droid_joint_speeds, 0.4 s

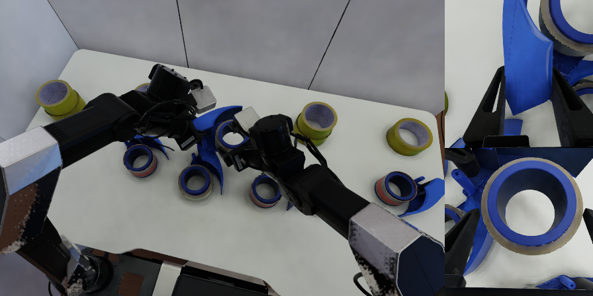R joints 45 116 -82 3 2 -1, 365 37 123, 54 58 -62, 73 -68 0, 97. L joints -26 105 -84 31 -5 23, 372 136 137, 48 -35 -81, -73 -66 -14, 39. Camera 77 8 690, 41 10 -91, 23 -97 0

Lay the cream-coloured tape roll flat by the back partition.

[0.00, 0.09, -0.17, 0.08, 0.00, 0.00, 0.00, 0.00, 0.00, 0.00, 0.00, 0.00, 0.00, 0.99]
